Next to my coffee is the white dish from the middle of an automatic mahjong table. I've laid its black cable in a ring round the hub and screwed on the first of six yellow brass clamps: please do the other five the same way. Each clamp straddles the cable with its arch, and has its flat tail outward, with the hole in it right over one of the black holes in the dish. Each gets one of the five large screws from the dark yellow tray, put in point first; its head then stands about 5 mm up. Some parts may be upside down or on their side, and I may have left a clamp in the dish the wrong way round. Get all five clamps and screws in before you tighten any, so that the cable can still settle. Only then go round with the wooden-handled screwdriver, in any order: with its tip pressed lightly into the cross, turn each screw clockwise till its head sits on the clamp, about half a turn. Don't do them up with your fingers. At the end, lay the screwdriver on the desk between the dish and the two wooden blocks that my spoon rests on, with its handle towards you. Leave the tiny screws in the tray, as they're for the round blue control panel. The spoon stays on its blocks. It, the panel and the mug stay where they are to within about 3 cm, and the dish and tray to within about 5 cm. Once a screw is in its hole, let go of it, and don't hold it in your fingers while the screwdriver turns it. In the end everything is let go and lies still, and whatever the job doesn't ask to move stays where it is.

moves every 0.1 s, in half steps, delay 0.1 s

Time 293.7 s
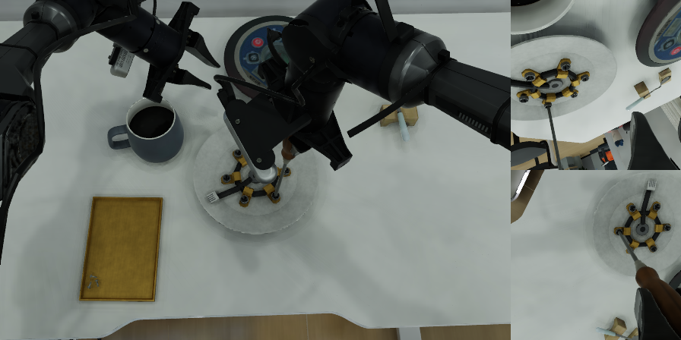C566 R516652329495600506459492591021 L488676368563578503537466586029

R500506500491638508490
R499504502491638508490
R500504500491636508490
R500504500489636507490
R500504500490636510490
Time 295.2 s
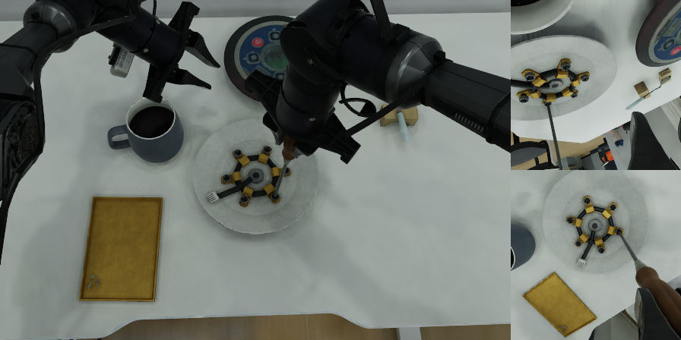C566 R516653328495600506572508431021 L488676368563578503537466586029

R498506499492594507490
R501508498493550502490
R501508498497518500490
R500506497497508500490
R500506497497506500490
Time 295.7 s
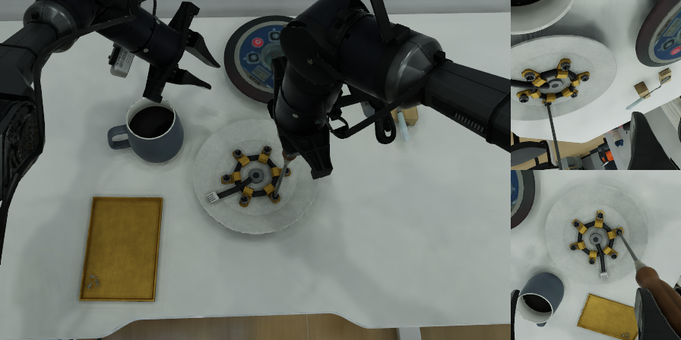C566 R516653328495600506531507405021 L488676368563578503537466586029

R501506498
R500500500500500500490
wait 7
R504488495502502501490
R506474492503502505490
R509462489505502507490
R509450489507502508490
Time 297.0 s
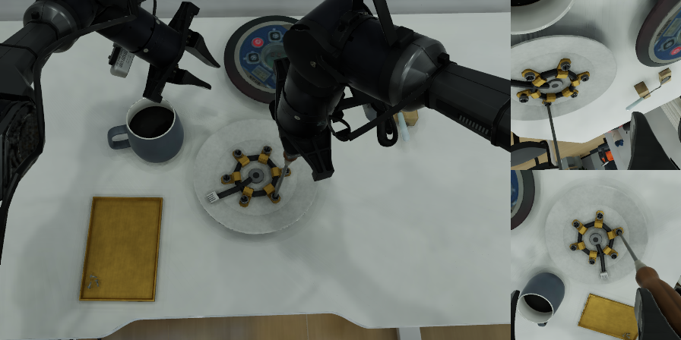C566 R516652327494600507530509405021 L488676368563578503537466586029

R505454494510454500490
R501462498514406496490
R498470503516372492490
R498472503517358491490
R496472505517356488490
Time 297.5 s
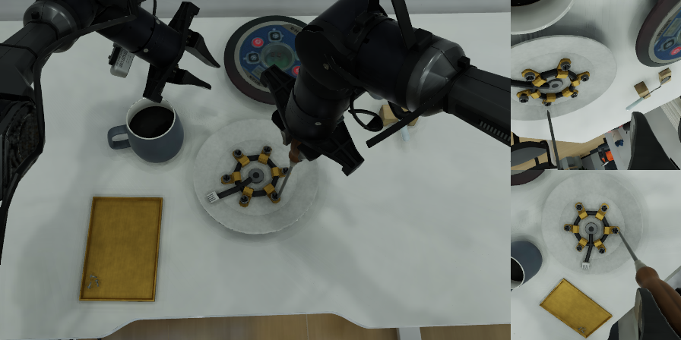C566 R518650326493599507579510439021 L488676368563578503537466586029

R495472503519356489490
R496472505519356489490
R497472508519354489490
R480462509517394495490
R461454510513436503490
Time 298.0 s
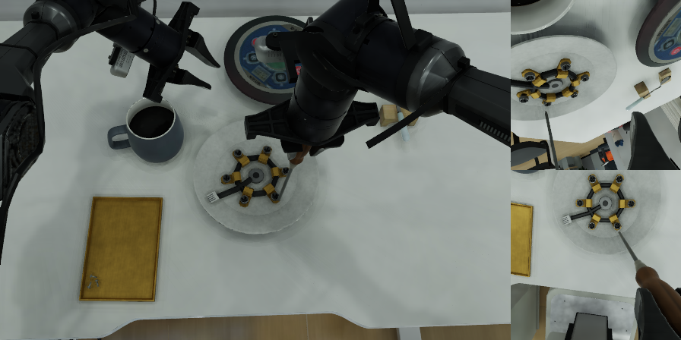C566 R518650325493600506594504532021 L488676368563578503537466586029

R443454511511466506490
R437460511508476506490
R451468510506484505490
R457474509505488504490
R460478509505490504490
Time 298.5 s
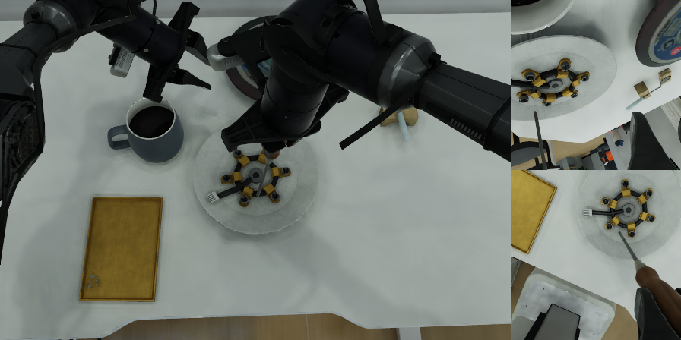C566 R510648326492599507587504548021 L488676368563578503537466586029

R460478509505490504490
R465478508505490504490
R475474509510448500490
R483472509515402497490
R487470510519370495490
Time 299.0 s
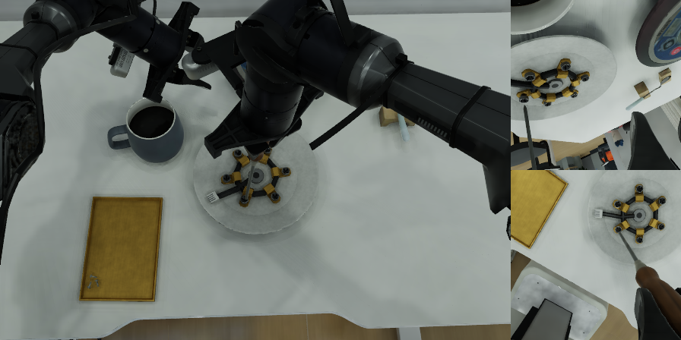C566 R506649326493600505573502569021 L488676368563578503537466586029

R488470508522358495490
R488470508523354493490
R490470510523354493490
R490470510523354493490
R490470510522354495490
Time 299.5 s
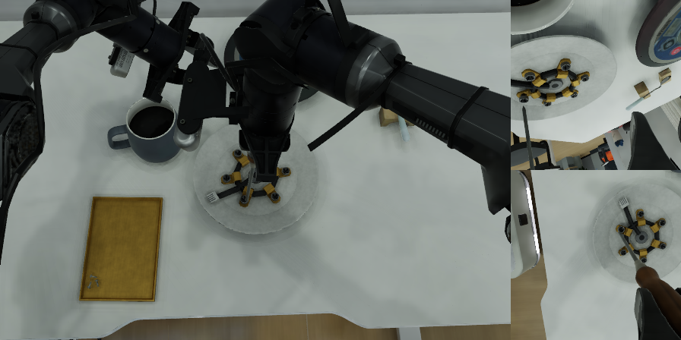C566 R505649326493600505480494598021 L488676368563578503537466586029

R490470510522354495490
R490470510522354495490
R490476510517402498490
R490482510510450500490
R491488508506486502490
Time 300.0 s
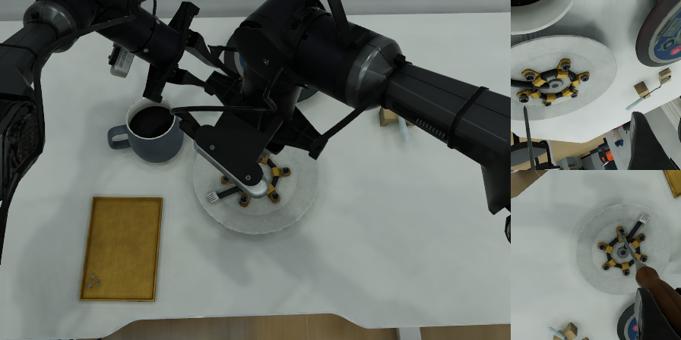C566 R505649327494600505414492550021 L488676368563578503537466586029

R491488508505496504490
R491488508
R491490508503498502490
R491488508
R491486508
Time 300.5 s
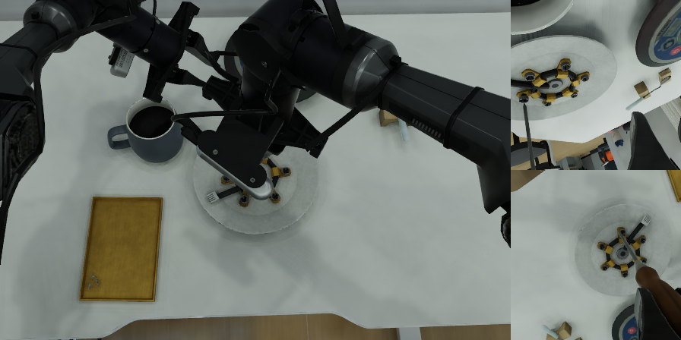C566 R505651327494600505413492549021 L488676368563578503537466586029

R491486508
R491486508
R491486508
R491486508
R492486507
R493488505
R496488505
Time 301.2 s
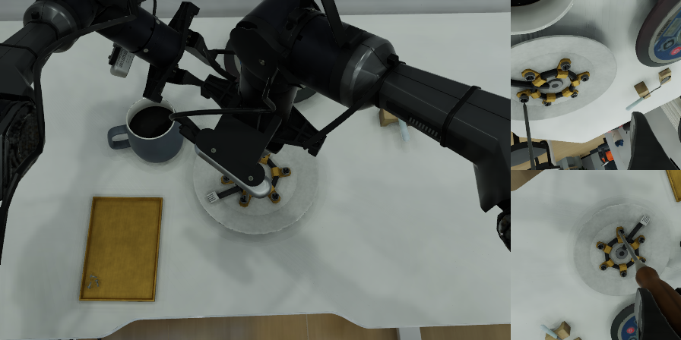C566 R504650327494600505413492549021 L488676368563578503537466586029

R498490503
R499492502
R500494500
R500496500
R500496500
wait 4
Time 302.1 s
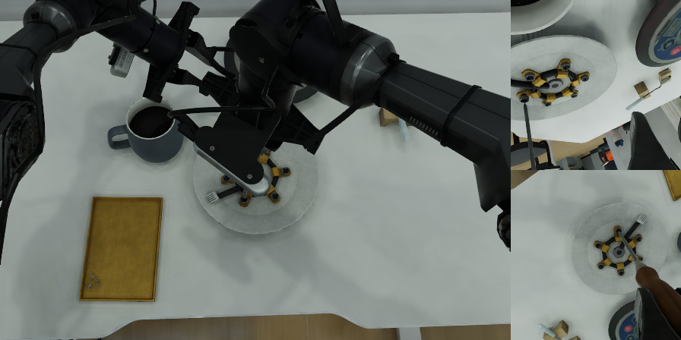C566 R504650328493600506413491549021 L488676368563578503537466586029

hold
hold
hold
hold
hold
R500502500
R499502502
R499504502
R499504502
R499504502
R499504502
R499504502
R499504502
R499504502
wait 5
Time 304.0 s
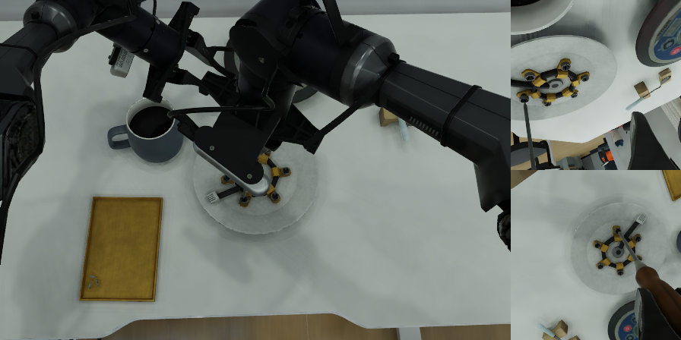C566 R504650328493600506413491549021 L488676368563578503537466586029

hold
hold
hold
R499500502
hold
R499502502
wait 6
R500504500
R500506500
R500508500498500499490
R501510498
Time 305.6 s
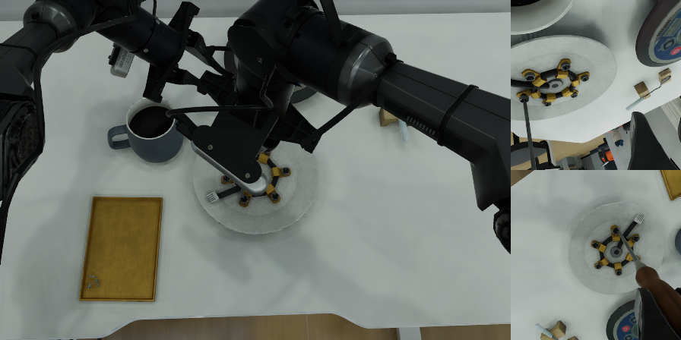C566 R503650328493600506413491548021 L488676368563578503537466586029

R502510497
R502508497
R502508497
R502508497
R502508497
R502508497
R502508497
R502508497
R502508497
R502508497
R502508497
R502506497
R501500498
R501496498
R501490498502502501490
R500484500
R500486500
R500486500
R501488498
R502488497
R504490495
R505492497500500500490
R507492495
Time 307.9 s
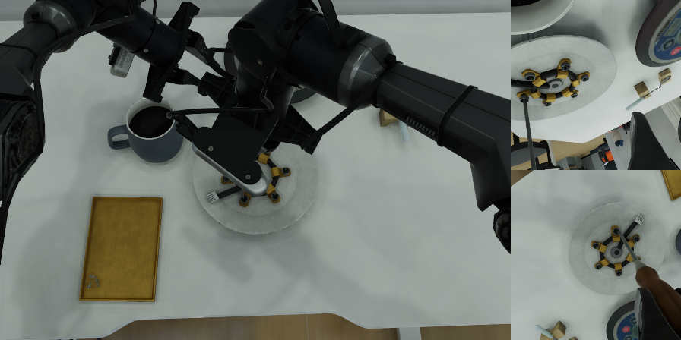C566 R503651328493600506413490548021 L488676368563578503537466586029

R507494495498500499490
R505494494
R505494494
R505494494
R507494495
R507494495
R505494497
R502494497
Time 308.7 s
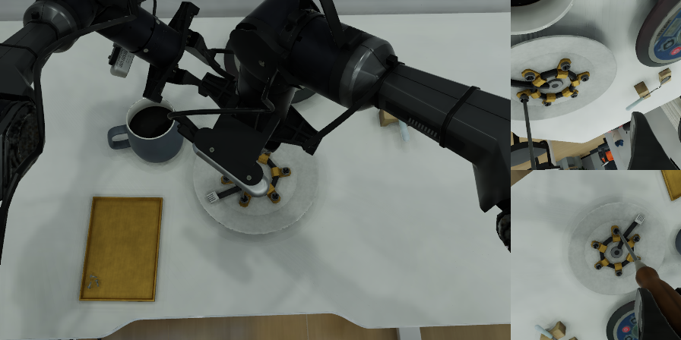C566 R503651328492600506413490548021 L488676368563578503537466586029

R501494498
R501494498
R501494498
R499494502
R498494503
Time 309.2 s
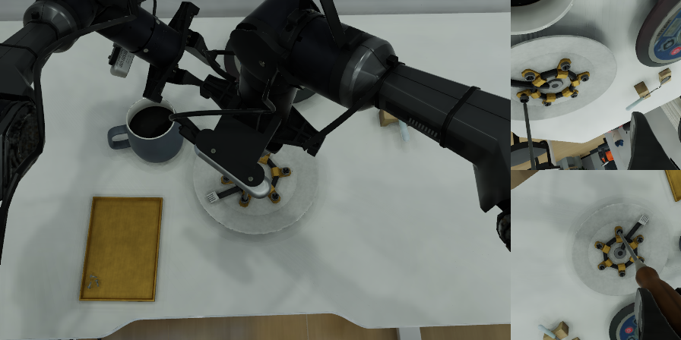C566 R504651327494600505413492548021 L488676368563578503537466586029

R498494503
R498496503
R498496503
R499496502
R497496500
R497498500
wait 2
R499502502
R499506502498500499490
R499508502
R499510502
R500512500
R500512500
R500512500
R501512498
R501512498
R501510498
R501508498
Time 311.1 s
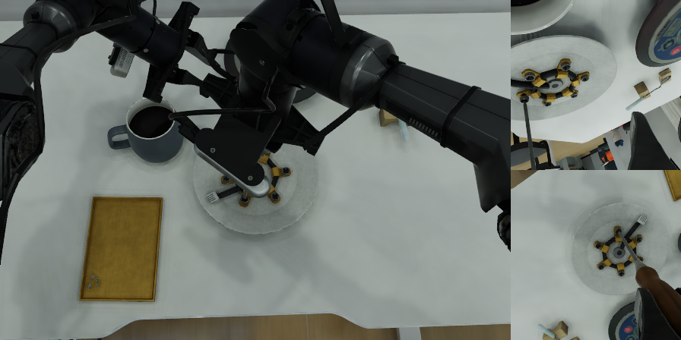C566 R504651327494600506413492548021 L488676368563578503537466586029

R501504498
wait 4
R500504500
R500504500
R500504500
R501504498
R500516500
R500520500
R500518500496544502490
R500518500492588504490
R500518500489622507490
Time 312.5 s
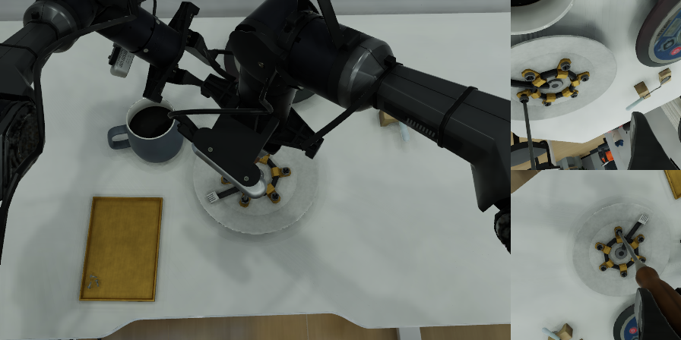C566 R504652328494600505419492558021 L488676368563578503537466586029

R500518500489632507490
R500518500487636507490
R500520500487636507490
R501518498487636507490
R501518498488634506490
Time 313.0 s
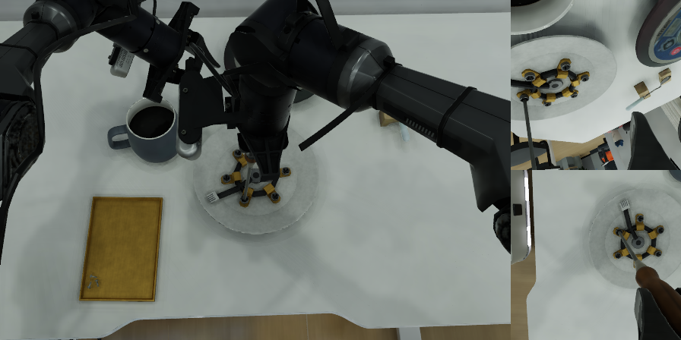C566 R505652328494600506507495600021 L488676368563578503537466586029

R501518498488634506490
R501518498487636507490
R500518497487636507490
R500520497487636507490
R501520498487636507490
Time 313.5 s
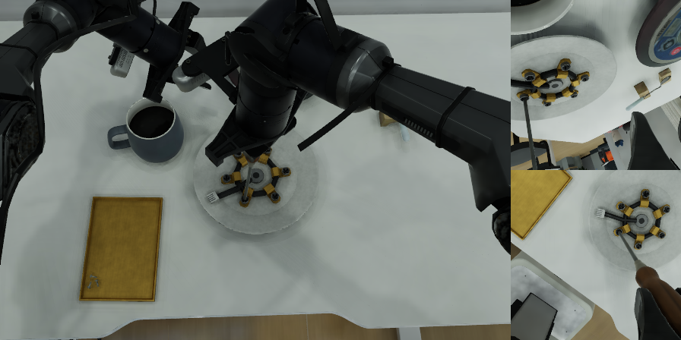C566 R505652327494600506585502552021 L488676368563578503537466586029

R501520498487636507490
R500520497487636507490
R498520499487636507490
R498520499487636507490
R500520500487636507490
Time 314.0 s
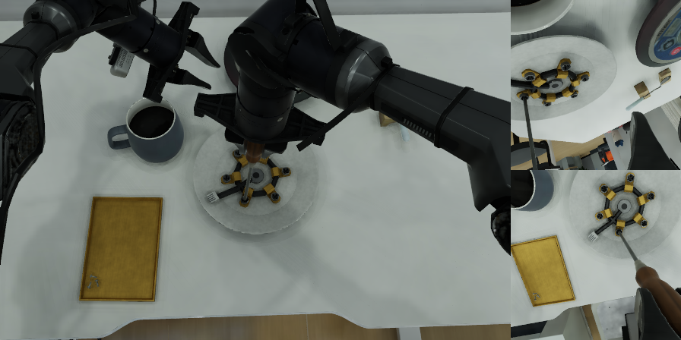C566 R504653327494600506591508460021 L488676368563578503537466586029

R500522500487636507490
R498522499487636507490
R498522499491592505490
R498522499493548502490
R498522499496514499490
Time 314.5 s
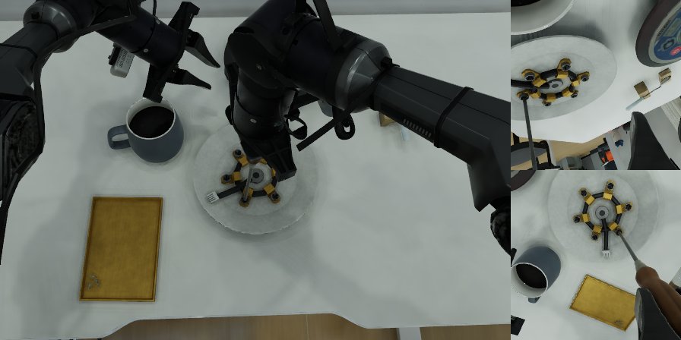C566 R504653327494600506538507408021 L488676368563578503537466586029

R497522498
R498522499
R498522499
R500500500500500500490
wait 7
R504486495502500501490
R508470493503500505490
R513454490505500507490
R514440488508500509490
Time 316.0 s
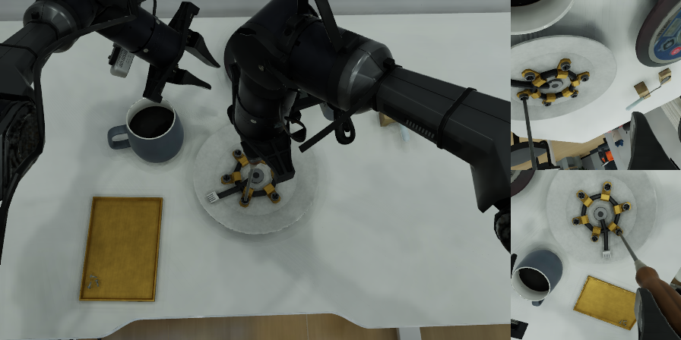C566 R505652326493600506537508407021 L488676368563578503537466586029

R508450493512462504490
R504466498514422498490
R501478498515392491490
R503482500516380490490
R502482501516378490490
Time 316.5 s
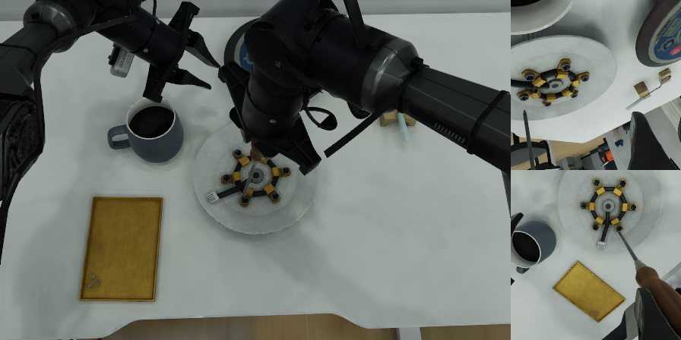C566 R506647325490599508576512436021 L488676368563578503537466586029

R502482501517378488490
R502482501517378488490
R502482501519378489490
R522480520519418508490
R543478536517456526490
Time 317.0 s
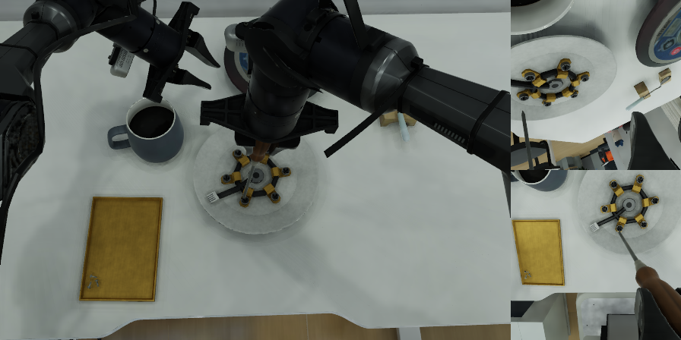C566 R507647325490599507599509506021 L488676368563578503537466586029

R555476554520488542490
R554474564524502547490
R552478567532506543490
R551482568537510540490
R554486571544514532490
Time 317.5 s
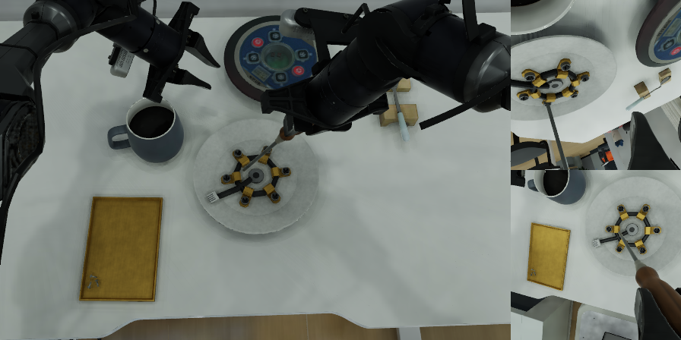C566 R518648333467593516594531516021 L488676368563578503537466586029

R557490573547516524490
R539484557536512516490
R542490556538512507490
R548494561540514501490
R543492552534512499490
